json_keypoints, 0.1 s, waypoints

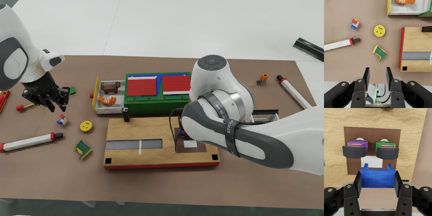R 377 -124 140, 1 -3 -100, 12 -99 3, 52. L 379 349 264, 0 0 -100, 7 -100 0, 34. Camera -2 -10 827, 57 2 -82, 4 -100 0
{"right": {"points": [376.3, -120.9, 260.1, 372.8, -88.6, 139.2, 381.6, -159.7, 141.2]}, "left": {"points": [378.6, 349.0, 383.9, 380.8, 321.7, 264.0, 377.0, 375.6, 263.8]}}

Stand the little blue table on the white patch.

{"right": {"points": [370.4, -114.8, 237.4, 369.2, -98.7, 117.5, 372.6, -130.3, 117.4]}, "left": {"points": [378.9, 348.4, 383.9, 380.8, 321.8, 263.8, 376.9, 375.5, 263.9]}}
